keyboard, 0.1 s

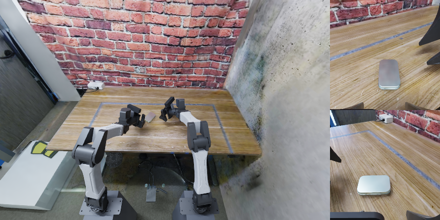R 12 754 691, -78 40 47, 52 0 86, 74. L -159 755 628, 43 43 79, 87 2 -48, 72. Camera 828, 2 71 70, 100 -4 0

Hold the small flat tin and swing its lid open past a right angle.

R> a1 f2 w1 L> w2
